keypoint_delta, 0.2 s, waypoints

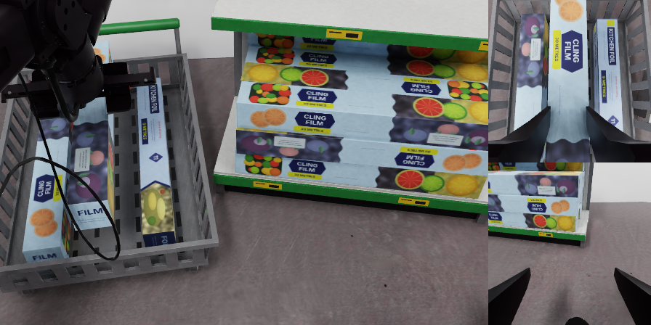R 307 506 314, -4 26 96, 100 1 4, 92. L -195 456 558, -9 86 49, 99 1 17, 36. Camera 617, 0 70 71, 100 0 0

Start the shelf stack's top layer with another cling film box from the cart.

R500500500 L499497498465497498536498510
